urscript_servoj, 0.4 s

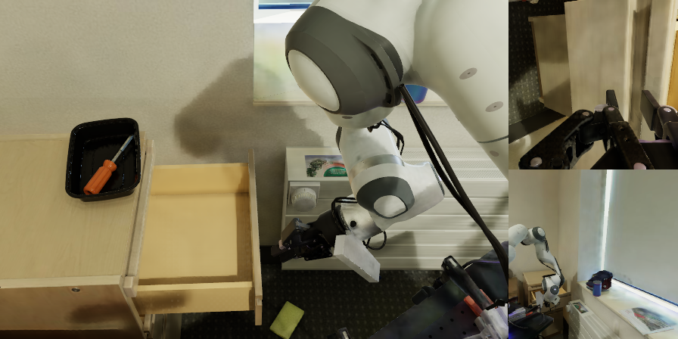R joints 17 58 -24 -130 119 108 -84, 432 66 -83, 36 70 -62, 33 52 78, 29. Camera 48 376 741, 56 -35 -75, -53 -85 0
servoj([0.2973, 1.0122, -0.4110, -2.2741, 2.0731, 1.8915, -1.4624])
rq_move(171)

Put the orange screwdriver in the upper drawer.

servoj([0.6455, 0.5645, -0.5380, -2.3344, 1.7071, 2.3732, -0.8048])
rq_move(82)
